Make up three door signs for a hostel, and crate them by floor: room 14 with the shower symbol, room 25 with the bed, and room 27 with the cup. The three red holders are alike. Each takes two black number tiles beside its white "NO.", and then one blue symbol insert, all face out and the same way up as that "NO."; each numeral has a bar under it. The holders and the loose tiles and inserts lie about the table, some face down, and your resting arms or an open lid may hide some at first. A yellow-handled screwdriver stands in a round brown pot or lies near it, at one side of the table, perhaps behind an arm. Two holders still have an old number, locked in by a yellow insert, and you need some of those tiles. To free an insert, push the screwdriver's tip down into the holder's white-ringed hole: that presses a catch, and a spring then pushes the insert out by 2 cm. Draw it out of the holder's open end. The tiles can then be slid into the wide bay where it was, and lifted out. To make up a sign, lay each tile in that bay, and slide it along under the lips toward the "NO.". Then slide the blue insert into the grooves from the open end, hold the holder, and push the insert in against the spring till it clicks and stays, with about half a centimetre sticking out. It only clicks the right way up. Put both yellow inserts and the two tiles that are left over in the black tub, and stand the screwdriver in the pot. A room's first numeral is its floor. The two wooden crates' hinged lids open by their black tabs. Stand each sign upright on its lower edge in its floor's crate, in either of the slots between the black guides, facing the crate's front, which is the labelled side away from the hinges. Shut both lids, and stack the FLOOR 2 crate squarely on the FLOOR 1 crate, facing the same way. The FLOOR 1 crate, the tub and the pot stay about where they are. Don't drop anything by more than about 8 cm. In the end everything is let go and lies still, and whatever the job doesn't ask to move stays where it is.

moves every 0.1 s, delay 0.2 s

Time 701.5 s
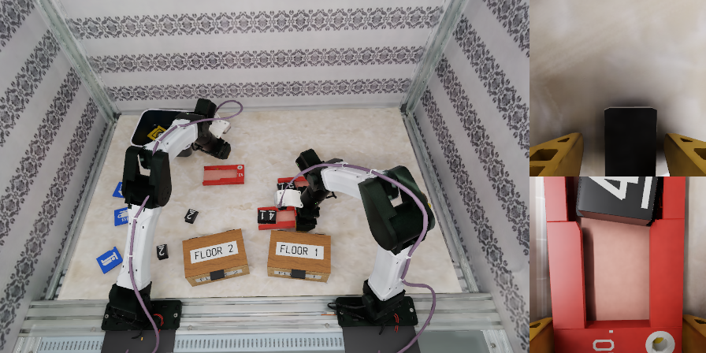C556 R519720357466594497493501600070 L453720421517593533589499455048

hold
hold
hold
L498500499
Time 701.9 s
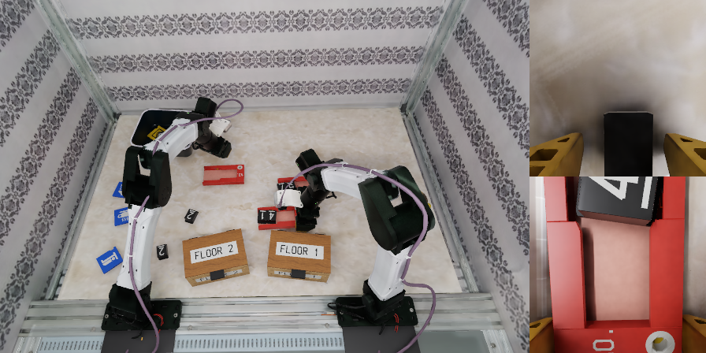C556 R519720357466594497493501600070 L454719422517593533589500454048

L498500499
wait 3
L499501499499500500473
L499501499499499500473
L499500499500500500485
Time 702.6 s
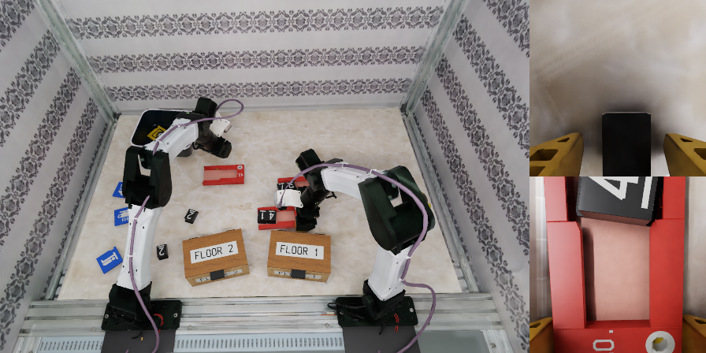C556 R519720357466594497493501600070 L454719422517593533589500454042

L499500500500499500494
L499500500500500500494
L499500500500500500494
L499491499499499500504
L498481498
L499462504506497498500
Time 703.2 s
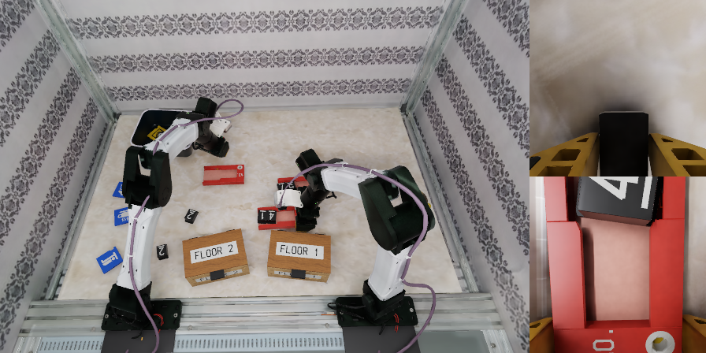C556 R519720357466594497493501600070 L454719421517593533589499454028

L499447511513496497500
L490432512520492495500
L482415514526490494500
L484427514523491495500
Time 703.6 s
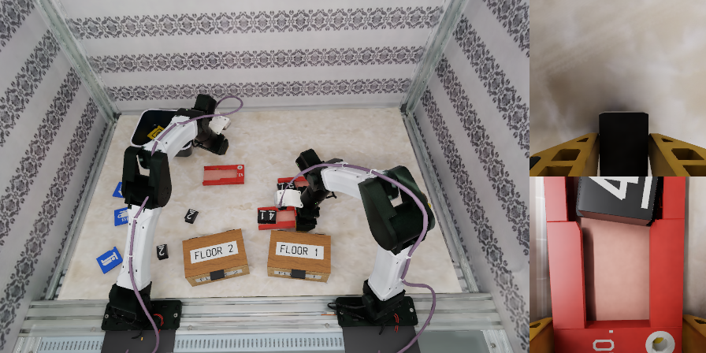C556 R519720357466594497493501600070 L454714422517592534590500456028

L477429517521491496500
L466437515518489497500
L456449512513489498500
L451451512512489499500
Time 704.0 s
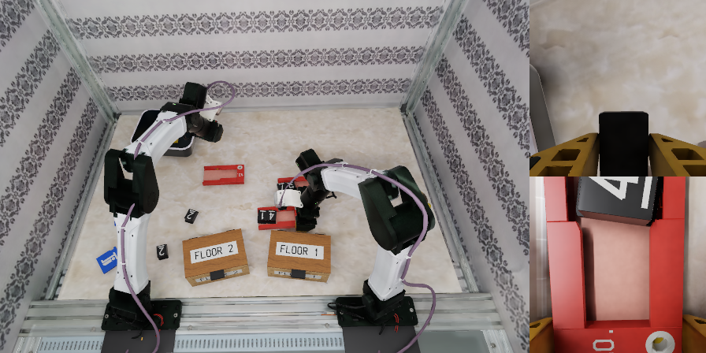C556 R519720357466594497493501600070 L450695424517584551593503463028

L454453513512491499500
L455464514510491499500
L455470515509492499500
L454473516509492500500
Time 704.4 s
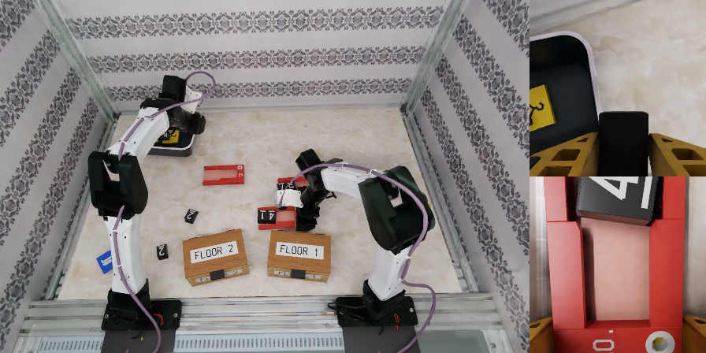C556 R519720357466594497493501600070 L435689426512582556596504474028

L466474514508494500500
L470488511504495500500
L472501509501495501500
L467516508497493501500
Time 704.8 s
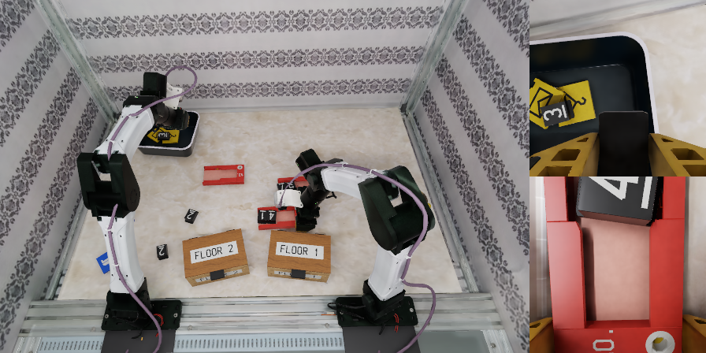C556 R519720357466594497493501600070 L424686429507580559598504482028

L470521507495493501500
L473531508493492501500
L478532509492492501500
L483529510493493501500
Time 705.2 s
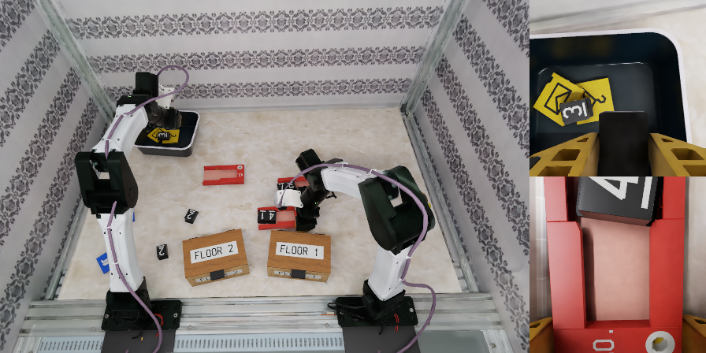C556 R519720357466594497493501600070 L417691430504582556599504487028

L486528509496495501500
L489525507499496501500
L491521507502498500500
L492517508503498500500
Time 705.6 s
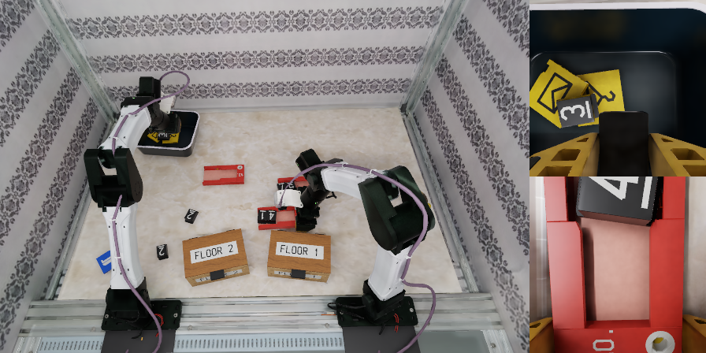C556 R519720357466594497493501600070 L414700433501587550600504491028

L492519506
L492517505502498500500
L492518503
L492516503501498500500
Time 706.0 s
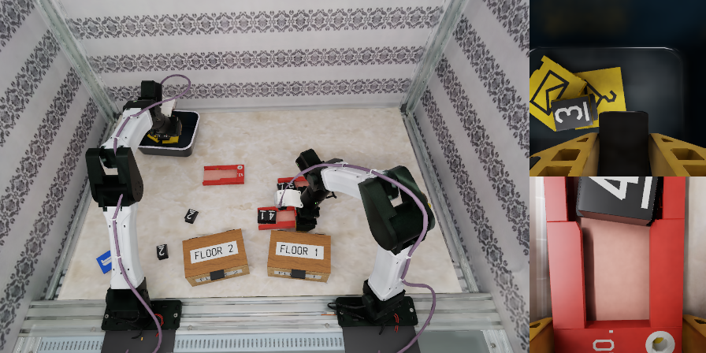C556 R519720357466594497493501600070 L414704433501587550600504491028

L492516503
L492515503501498500500
L492516502
L492514502
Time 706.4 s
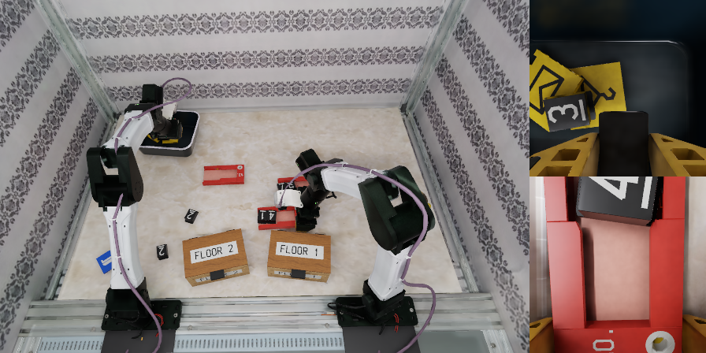C556 R519720357466594497493501600070 L414707432501587549600504491028

L492512503
L492509504
L492509504
L492509504
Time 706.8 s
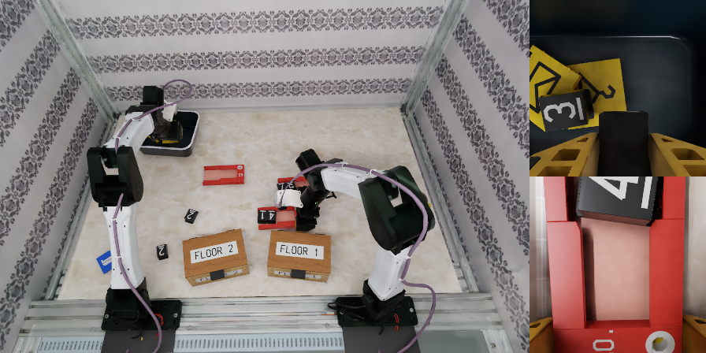C556 R519720357466594497493501600070 L413708432501587549600503492028

L493509503
L493508502
L496506501
L499502502
hold
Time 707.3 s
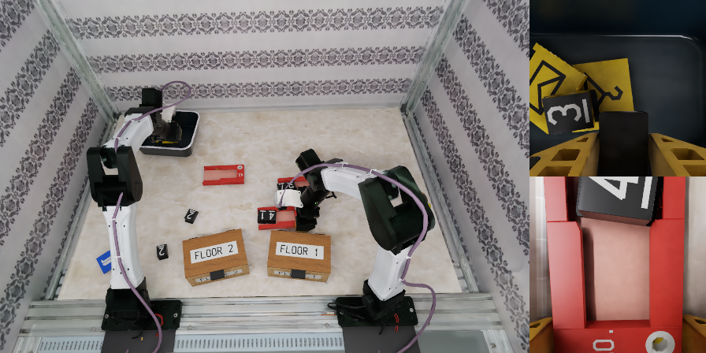C556 R519720357466594497493501600070 L411711432500587549600503493028

hold
hold
hold
hold
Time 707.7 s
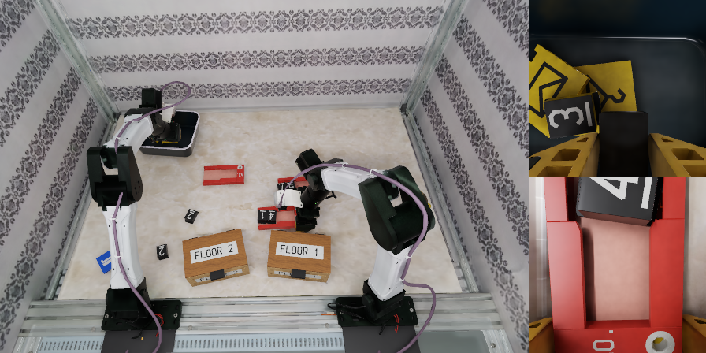C556 R519720357466594497493501600070 L411710433500586550600503493028

R500500500499500500519 L501499499499501501516
R500500500499500500519 L501500499499501501516
R498499501499499502513 L501500499499501500511
R500500500500500500500 L500500500500500500500
hold
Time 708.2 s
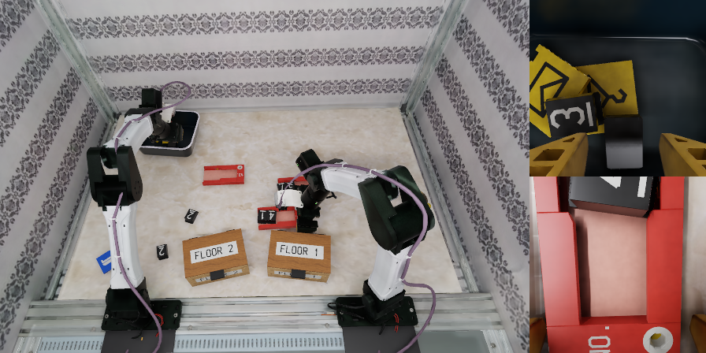C556 R520720357468595498494500600088 L411710433500586550600504494043

hold
hold
R503492493497499499500 L498494492496500500500
R507484485494497497500 L497488484492501500500
R514466484494496498500 L502467483491506501500
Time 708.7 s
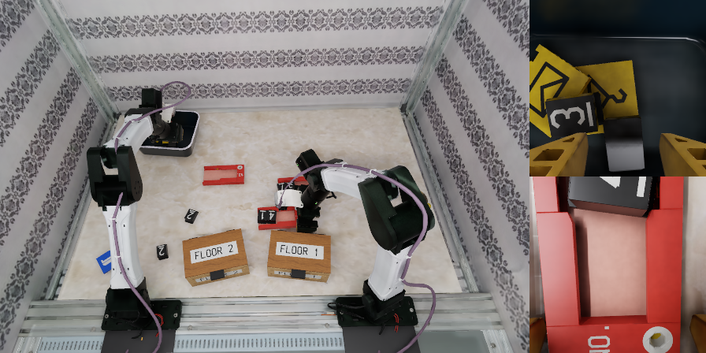C556 R520720357468595498494500600088 L411711433500587550600504494043

R520447485494495499500 L506446487493510502500
R526440490497495502500 L517447484496516504519
R529437499501495506500 L526462475496519505519
R528446499502495507500 L528482466493520505511
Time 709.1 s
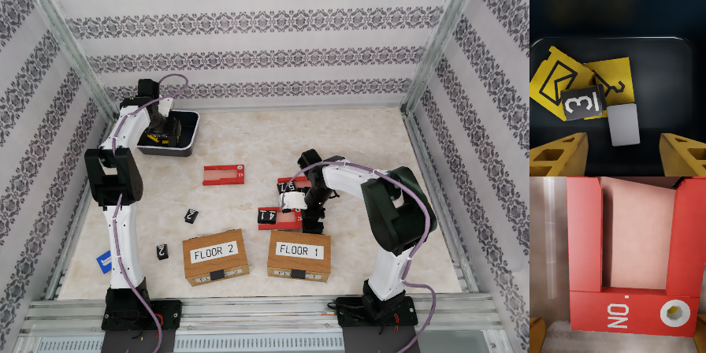C556 R526715354476597492492506599088 L411697433500588548599506489051

R530455496501494507500 L537481462493521504500
R531460495502494507500 L541472463497522503500
R530460496502495508500 L539469464499521503500
R530459497503495508500 L539471462499520502500
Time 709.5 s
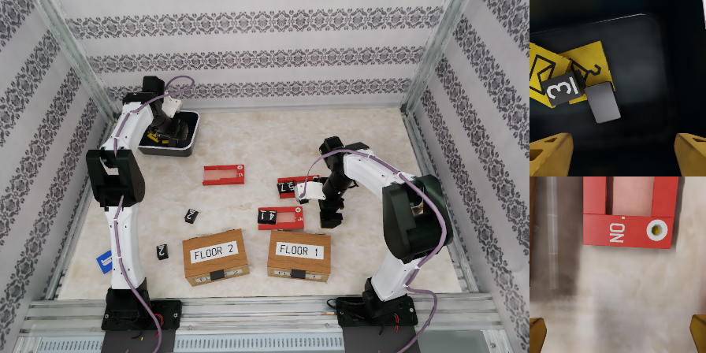C556 R539707354476597491491507599088 L419699424502592538595509472062

R530458498504495509500 L538475462498520502500
R530459498504495509500 L537479460496520502500
R529460499505497508500 L537481459496520502500
R527460501505498508500 L537481457495520502500
